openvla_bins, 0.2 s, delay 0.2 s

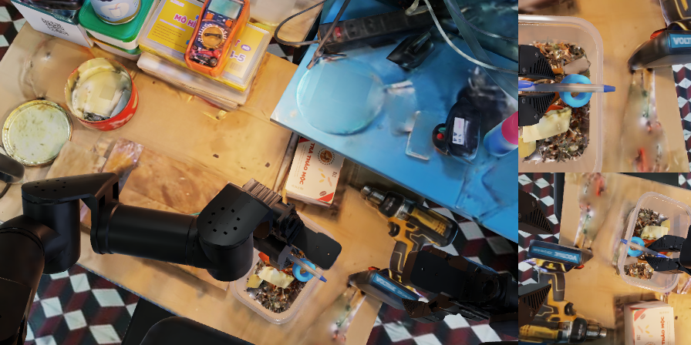R 269 191 903, -23 16 96, 35 -91 23, 62. L 58 160 1035, 17 36 92, -58 79 -20, 17. Camera 1108, 0 -25 -97

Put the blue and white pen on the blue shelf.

128 128 128 128 128 128 147 128 128 128 128 127 128 1
